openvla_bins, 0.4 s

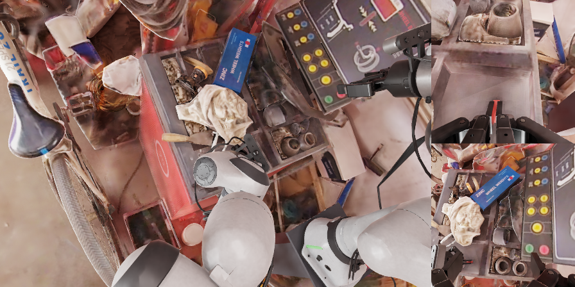R 325 -144 723, -41 -11 90, 86 -37 35, 88. L 119 62 1021, 42 0 91, 45 87 -20, 6. Camera 924, 23 -34 -91

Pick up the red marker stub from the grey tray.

128 128 128 128 128 128 255 128 128 128 128 128 128 0
